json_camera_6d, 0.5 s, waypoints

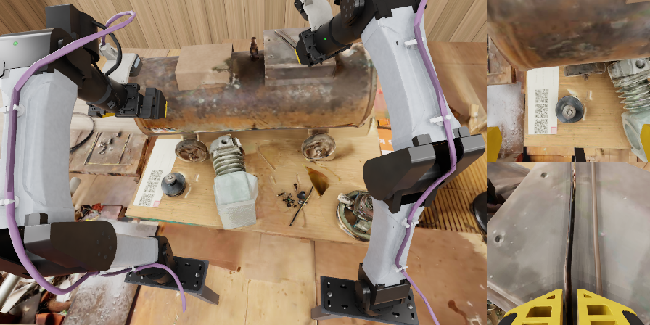R 142 -254 586, -29 -9 95, 87 -43 22, 5. L -236 -117 559, 12 8 99, 99 4 -12, 93. Camera 694, -7 -55 -83
{"right": {"position": [0.142, -0.254, 0.586], "rotation": [-0.393, -0.897, -0.204, 0.874, -0.433, 0.222], "gripper": 0.005}, "left": {"position": [-0.236, -0.117, 0.559], "rotation": [0.054, -0.996, 0.071, 0.991, 0.045, -0.124], "gripper": 0.093}}

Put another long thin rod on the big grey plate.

{"right": {"position": [0.143, -0.254, 0.585], "rotation": [-0.393, -0.896, -0.208, 0.873, -0.434, 0.220], "gripper": 0.019}, "left": {"position": [-0.236, -0.117, 0.559], "rotation": [0.054, -0.996, 0.071, 0.991, 0.045, -0.125], "gripper": 0.093}}
